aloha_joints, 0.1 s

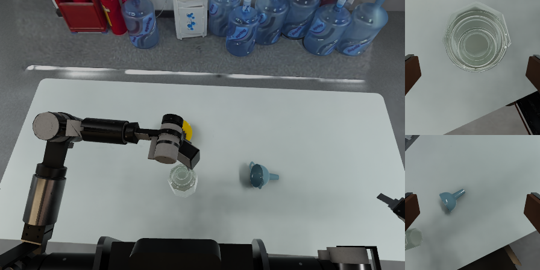R joints 94 22 -13 -116 131 115 96, 173 -531 473, 58 4 -81, -50 -77 -40, 74. L joints -25 101 -6 -83 -114 94 -62, 366 32 254, 0 0 -100, -56 -83 0, 74. Camera 30 -46 1162, 44 0 -90, 2 -100 1
[-0.428, 1.765, -0.108, -1.444, -1.987, 1.635, -1.076, 1.00, 1.636, 0.383, -0.221, -2.022, 2.290, 2.001, 1.674, 1.00]

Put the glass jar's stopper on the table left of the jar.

[-0.414, 1.764, -0.095, -1.467, -1.974, 1.618, -1.087, 1.00, 1.636, 0.383, -0.221, -2.022, 2.290, 2.001, 1.674, 1.00]
